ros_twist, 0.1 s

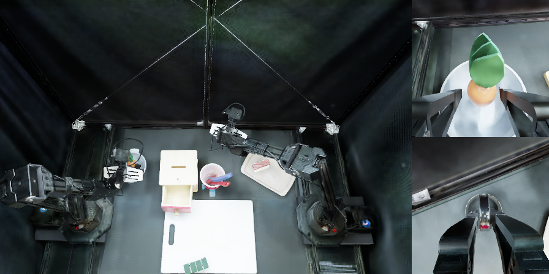R 365 -109 67, 53 -21 -82, -35 -94 1, 12. L 212 315 55, 70 -5 -71, -7 -100 -1, 50. Camera -218 20 1235, 43 -2 -90, 1 -100 2

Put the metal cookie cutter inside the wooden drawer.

right_twist: {linear: {x: -0.002, y: -0.004, z: 0.078}, angular: {x: 0.00, y: 0.00, z: 0.00}}
right_gripper: {position: 0.000}
left_twist: {linear: {x: -0.052, y: 0.006, z: 0.056}, angular: {x: 0.00, y: 0.00, z: 0.00}}
left_gripper: {position: 0.050}
